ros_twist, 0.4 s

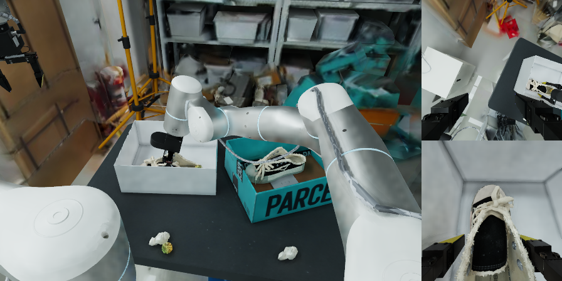R 809 320 65, -4 25 -97, 99 14 0, 84. L 714 721 425, 1 -3 -100, 46 -89 3, 84. Camera 64 5 830, 77 15 -63, 19 -98 0

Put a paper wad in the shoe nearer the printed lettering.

right_twist: {linear: {x: 0.000, y: -0.001, z: 0.001}, angular: {x: 0.00, y: 0.00, z: 0.00}}
right_gripper: {position: 0.084}
left_twist: {linear: {x: 0.000, y: 0.000, z: 0.000}, angular: {x: 0.00, y: 0.00, z: 0.00}}
left_gripper: {position: 0.084}
